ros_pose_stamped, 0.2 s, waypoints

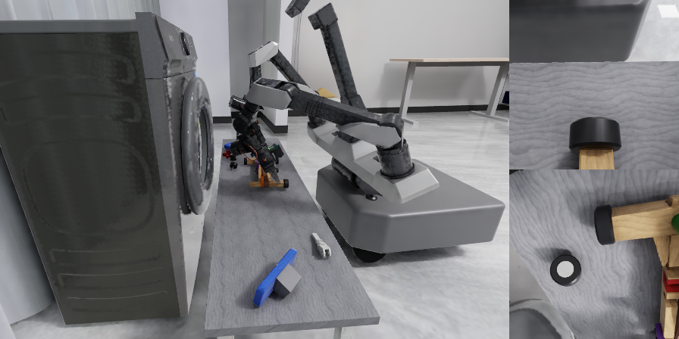R 342 -174 419, 23 61 -76, -96 26 -9, 51. L 245 86 340, -48 7 -87, 9 100 2, 17. Camera 451 1023 770, -12 -92 -37, -99 13 -1
right_pose: {position: {x: 0.3415, y: -0.1739, z: 0.4193}, orientation: {x: -0.582, y: 0.735, z: 0.177, w: 0.300}}
right_gripper: {position: 0.0506}
left_pose: {position: {x: 0.2452, y: 0.0855, z: 0.3396}, orientation: {x: -0.041, y: -0.967, z: -0.023, w: 0.251}}
left_gripper: {position: 0.0171}

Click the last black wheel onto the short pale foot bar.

right_pose: {position: {x: 0.3706, y: -0.1872, z: 0.3929}, orientation: {x: -0.518, y: 0.778, z: 0.196, w: 0.296}}
right_gripper: {position: 0.0521}
left_pose: {position: {x: 0.2450, y: 0.0856, z: 0.3398}, orientation: {x: -0.041, y: -0.967, z: -0.023, w: 0.252}}
left_gripper: {position: 0.0000}
